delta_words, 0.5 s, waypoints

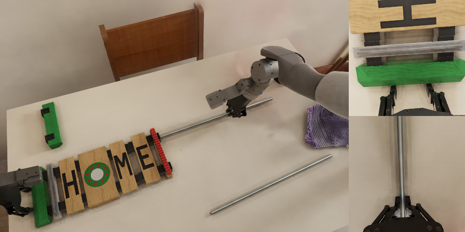R 193 790 504, -23 97 9, -36 -17 92, 8. L -426 794 206, 22 97 12, 36 3 -93, 55. Camera 811, 0 85 53, 100 0 0

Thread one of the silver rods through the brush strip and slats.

R left 6 down 2 near 2 tipaway 0 close 8 L left 1 ccw 1 open 1
